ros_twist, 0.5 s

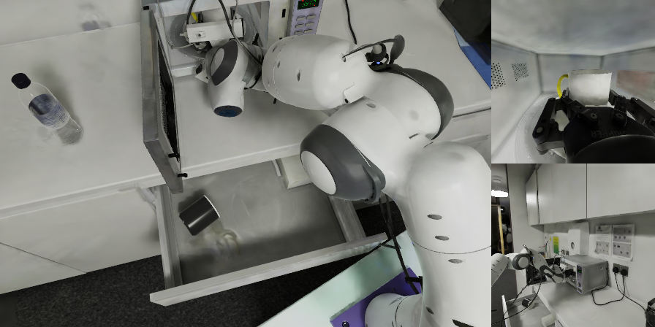R 905 -23 523, 92 -39 6, -39 -92 2, 82. Camera 170 305 1118, 40 -23 -89, -50 -86 -1

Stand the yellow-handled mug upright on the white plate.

twist: {linear: {x: 0.000, y: -0.002, z: -0.017}, angular: {x: 0.00, y: 0.01, z: 0.00}}
gripper: {position: 0.042}
